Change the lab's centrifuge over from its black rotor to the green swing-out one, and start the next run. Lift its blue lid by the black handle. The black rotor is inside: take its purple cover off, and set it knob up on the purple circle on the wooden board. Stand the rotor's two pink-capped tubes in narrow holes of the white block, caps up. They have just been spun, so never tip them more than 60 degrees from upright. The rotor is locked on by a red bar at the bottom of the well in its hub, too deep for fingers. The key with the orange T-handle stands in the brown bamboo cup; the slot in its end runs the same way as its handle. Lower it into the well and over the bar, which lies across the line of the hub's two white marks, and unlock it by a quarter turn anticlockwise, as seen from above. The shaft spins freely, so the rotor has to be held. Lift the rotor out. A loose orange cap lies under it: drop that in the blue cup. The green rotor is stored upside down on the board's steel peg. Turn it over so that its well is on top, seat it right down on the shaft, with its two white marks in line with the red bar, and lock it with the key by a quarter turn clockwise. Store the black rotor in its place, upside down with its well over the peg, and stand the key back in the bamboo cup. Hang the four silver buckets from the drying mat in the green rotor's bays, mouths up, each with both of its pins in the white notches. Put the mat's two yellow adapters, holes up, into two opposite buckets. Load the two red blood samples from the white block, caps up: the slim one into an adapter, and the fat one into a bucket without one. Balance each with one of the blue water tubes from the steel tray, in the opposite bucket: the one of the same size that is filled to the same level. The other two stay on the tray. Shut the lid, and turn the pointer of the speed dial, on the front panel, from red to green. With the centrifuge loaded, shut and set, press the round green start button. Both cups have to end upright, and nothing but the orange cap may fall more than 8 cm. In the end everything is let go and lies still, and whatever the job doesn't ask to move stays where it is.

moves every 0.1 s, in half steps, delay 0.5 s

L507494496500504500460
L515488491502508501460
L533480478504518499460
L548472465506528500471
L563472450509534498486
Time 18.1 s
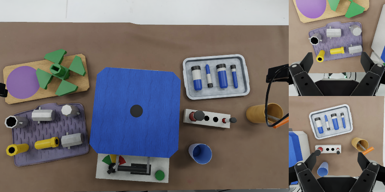C580 R590617278503599510599498488088e601576156 L396627268500600496600500502087e400577153

L575478435509538498495
L579492426511540499500
L582504424511540499500
L581514426513540497500
L581520428513538497500
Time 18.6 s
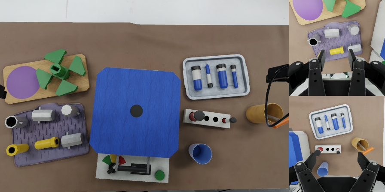C580 R590617278503599510599498488088e601576156 L401625267500600497600500492042e401577151

L578524430513538497500
L578526430513538497500
L578528432513538499500
L578528432513538499500
L576530433513540499500
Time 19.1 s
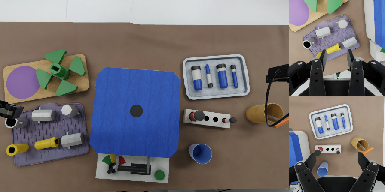C580 R590617278503599510599498488088e601576156 L416624257499600502595502468042e402576139

L576530433513540499500
L573530434513538499500
L573530434513538499500
L573532434513538499500
L573532436513538499500
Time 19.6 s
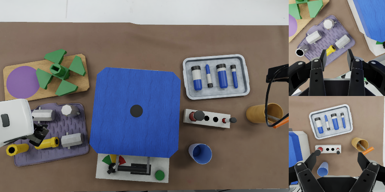C580 R590617278503599510599498488088e601576156 L431629247498600507584505447042e402576127

L573532436513538499500
L572532438513538499500
L570534440512538501500
L570534440512538501500
L569536442512538501500
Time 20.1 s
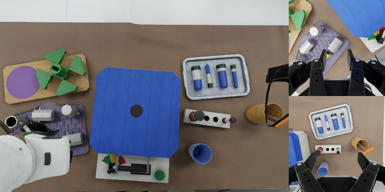C580 R590617278503599510599498488088e601576156 L447636236499599512567510427042e401578118

L567536441512538501500
L567538443514538504500
L565538443514538504500
L564540446514538504500
L561540448513538505500
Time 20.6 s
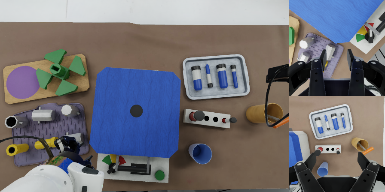C580 R590617278503599510599498488088e601576156 L460642228499599517550515415042e399579114

L560542452513538505500
L557544455513538507500
L537530470511528505500
L532532480511526505500
L530532489511524505500
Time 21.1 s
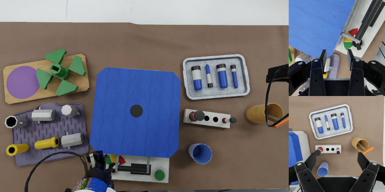C580 R590617278503599510599498488088e601576156 L475650218500598522528521406042e398580112

L529534491511524507500
L522526495509518506500
L521526499507516504500
L517524505507514504500
L517524507505512503500
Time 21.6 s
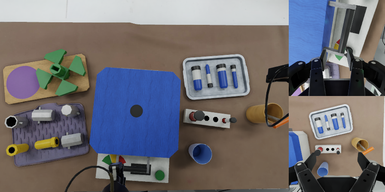C580 R590617278503599510599498488088e601576156 L485658211502596526509526404042e398580111

L515524506505512503500
L515522506505512503500
L515520506505512503500
L514520504505510503500
L514518504505510503500
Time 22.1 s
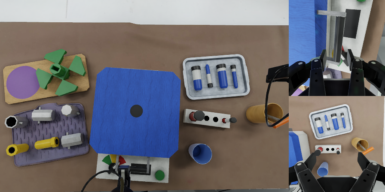C580 R590617278503599510599498488088e601576156 L488662209502596528502528404042e399580112

L511514505505508503500
L507508506506506502500
L504504507506506502500
L504502507506504502500
L502502507504504501500
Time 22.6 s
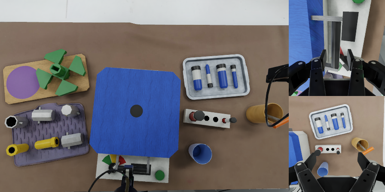C580 R590617278503599510599498488088e601576156 L490666209501596529498529404042e400579113

L502502507504504501500
L503502505
L503504505
L501502502
hold
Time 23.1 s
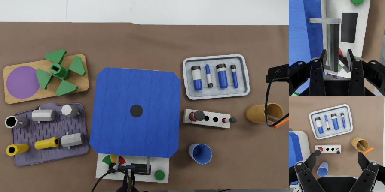C580 R590617278503599510599498488088e601576156 L490666209501596530496530405042e400579114

hold
R499500498e501500498
R496502491501500498500e501498490
R494504482501498496500e501496480
R491508471502498494500e505494466
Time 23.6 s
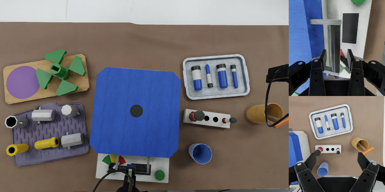C580 R590617278503599510599498488088e601576156 L491667210501595531495531405042e400579114

R491510456502498492500e509492451
R492514442503498490500e517490434
R496518431504496491500e531488421
R495526424506496493500e546490413
R496538422505494497500e562492413
R496554422502492501500e577498421
R493568424499490504500e588502432
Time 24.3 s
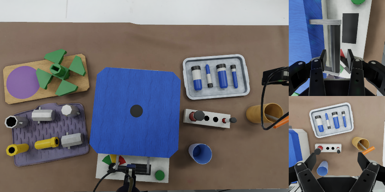C580 R588618276505599509599496491088e602575154 L491667210501595531495531405042e400579114

R488582427496490507500e599508447
R483590431493488511500e603512461
R476594434493486511500e604516474
R473592439493486511500e600520483
R472584443493488511500e591522491
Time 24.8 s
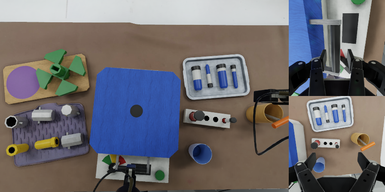C580 R586625265508599508600493496088e609574146 L491667210501595531495531405042e400579114

R473568452495490511500e580520494
R481546464497492510500e567518495
R488524474500496508500e552514491
R494508484502500507500
R497500489505502505500
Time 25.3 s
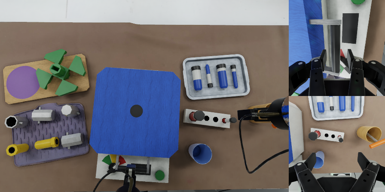C580 R582642256504600501600496505088e620576143 L491667210501595531495531405042e400579114

R498498491505502503500
R498498491505502503500
R498498491505502503500
R498498491505502505500
R500496492
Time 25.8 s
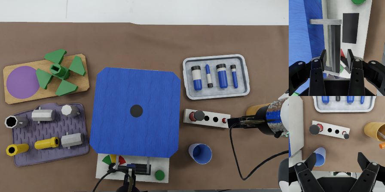C580 R580648252502600498600498509088e626577144 L491667210501595531495531405042e400579114

R502498494
hold
hold
hold
R498500506
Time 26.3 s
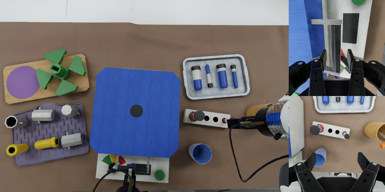C580 R580648251501600500600499508088e628578143 L491667210501595531495531405042e400579114

R498500506
R501500504
R503500505
R503500505
R503500505
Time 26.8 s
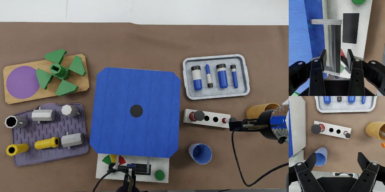C580 R580648250499600500600501508088e631578142 L491667210501595531495531405042e400579114

R503500505
R503500505
R503500505
R503500505
R503500505
R503498505
R503498505
R501498502
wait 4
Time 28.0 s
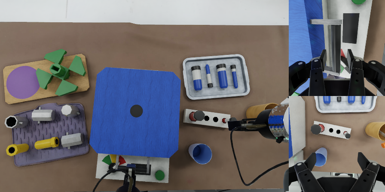C580 R580648251500600500600500508088e630578142 L491667210501595531495531405042e400579114

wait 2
L501508502
L501516504
L503518505
L502524507
L504528507
L506530510
L508532510
L509532513
L508528510
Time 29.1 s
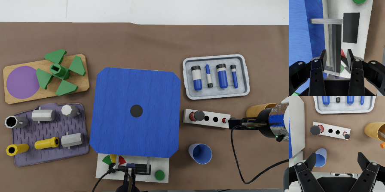C580 R580648251500600500600500508088e629578143 L490667210501595530495530405042e401579115

L508522510
L506518508
L507514506
L507512506
L507512506
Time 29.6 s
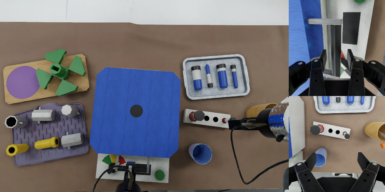C580 R580648251500600500600500508088e629578143 L490670211501596529495529404042e402578116

L505512503
L501510502
L502504501
hold
hold
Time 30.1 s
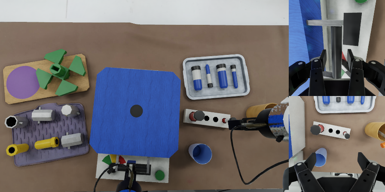C580 R580648251500600500600500508088e629578142 L491671212501595530494530405042e402578117

L500498500501498498460
L500498500501498498460
L500498500500500500460
L498498499500500500475
L498498499500500500480
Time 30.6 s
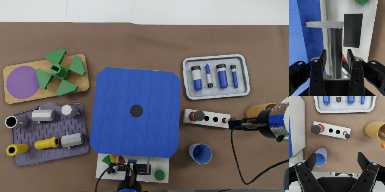C580 R580648251500600500600500508088e629578142 L491673212501595530495530405042e403578118

L498498499500500500480
L498498499500500500480
hold
hold
hold
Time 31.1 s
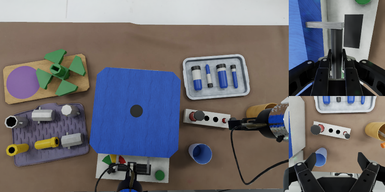C580 R580648251500600500600500508088e629578142 L491673212502595531495531405020e402578117

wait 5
L498492499
L498486501502500501490
L498464508506500500490
L499440512510500501490
L499408520515500500490
L498376531521500499490
L499352541525500498490
L499342549528500497490
L501342560528500497490
L501348566526500496490
L502354573523500498490
L502360579523500498490
L502364585523500498490
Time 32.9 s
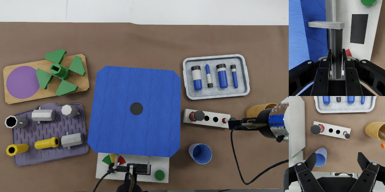C580 R580648251500600500600500508088e629578142 L492656216501592540495540408020e401579114

L503370590523502498490
L502380596521502499490
L503384600521502499490
L503388608520500501490
L503392615520500501490
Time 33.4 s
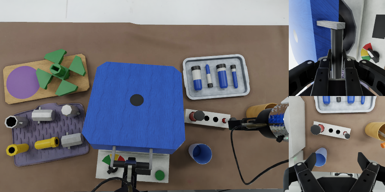C580 R580648251500600500600500508088e629578142 L492636225502586551496551414020e401579112

L504398619518500501490
L503404621518502501490
L503414621518502501490
L503422621518502501490
L504432619516502500490
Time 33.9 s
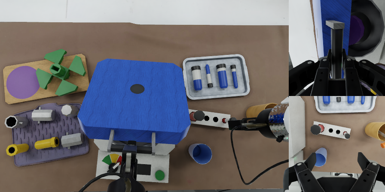C580 R580648251500600500600500508088e629578142 L493616241503578563497563422020e405578118

L502438616516500500490
L502446616516500500490
L504450619516500500490
L503456621516500500490
L503460621516500500490
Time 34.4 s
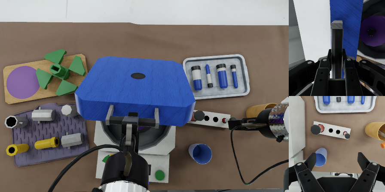C580 R580648251500600500600500508088e629578142 L494603258504570571497571430020e408577128

L503466623515500500490
L503470623515500500490
L502476625515500500490
L504480627515500500490
L504486627515500500490
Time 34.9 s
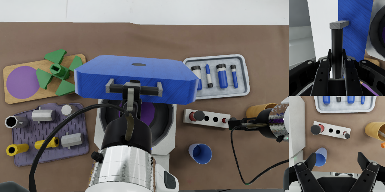C580 R580648251500600500600500508088e629578142 L494596274504563577497578437020e411577138

L502490627515500500490
L502496627515500500490
L502502625513500499490
L502508625513500499490
L501512620513500499490
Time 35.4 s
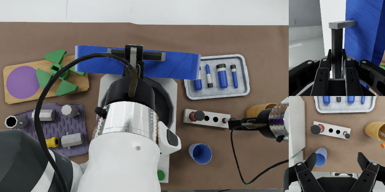C580 R580648251500600500600500508088e629578142 L495591291504555583497584445020e413578152

L502512596509500498490
L500516585508500500490
L501518577506498500490
L500518570506498500490
L499518560
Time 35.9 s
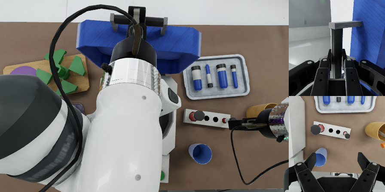C580 R580648251500600500600500508088e629578142 L496589311505546589498589454020e415583167

L498518555504498499490
L497518549
L498518547504498499490
L498518545
L498518545
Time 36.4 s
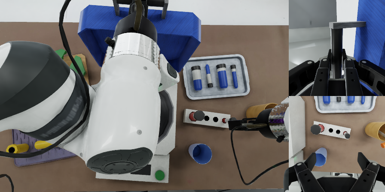C580 R580648251500600500600500508088e630578142 L497590320505542590498591458020e416587175

L498518545504498501490
L497518543
L497516536
L498516531
L497514526
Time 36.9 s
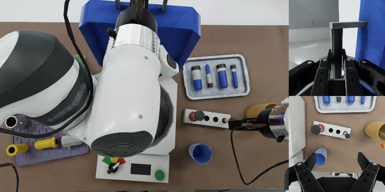C580 R580648251500600500600500508088e630578142 L497591324505541591498591459020e417589178

L496514524
L496514522
L496514522
L497514520
L496512515
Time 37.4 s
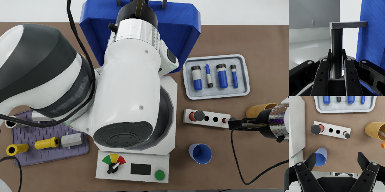C580 R580648251500600500600500508088e630578142 L497591327505540592498592460020e418591181

L496512509
L497510505
L496510501
L496508499
L496508499
